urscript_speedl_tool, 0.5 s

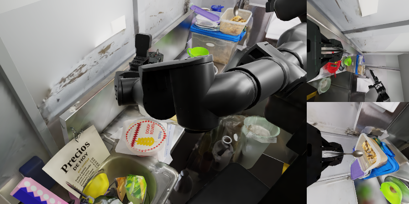R 473 364 1233, -34 51 79, -92 0 -39, 10. L 16 467 789, 28 22 94, 96 1 -29, 9. Camera 740, 0 68 73, 100 0 0

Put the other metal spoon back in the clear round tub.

speedl(in_tool([-0.047, 0.049, -0.045, 0.00, 0.00, 0.00]), a=5) # right
rq_move(255) # right
speedl(in_tool([-0.119, -0.011, 0.021, 0.00, 0.00, 0.00]), a=5) # left
rq_move(255) # left
